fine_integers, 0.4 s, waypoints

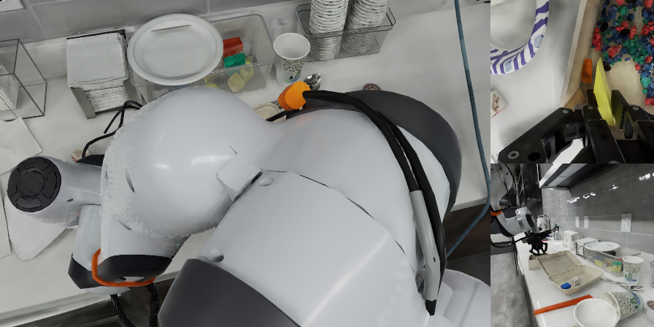R 508 246 44, 31 -5 -95, -93 21 -31, 22. Camera 86 132 802, 45 -22 -86, -45 -89 0
50785,24556,4351,-18175,22723,-3522,2173

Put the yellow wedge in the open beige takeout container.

47582,18427,15881,-16593,24590,-3191,0
